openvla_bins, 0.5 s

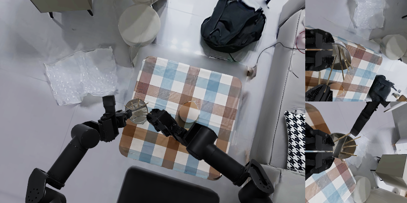R -7 62 1302, -56 -36 75, 68 -71 17, 3. L -133 53 1305, 21 -24 95, 97 -8 -23, 3. Camera 1520, 1 -16 -99

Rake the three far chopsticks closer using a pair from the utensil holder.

127 130 133 128 127 127 57 129 129 133 127 128 128 58
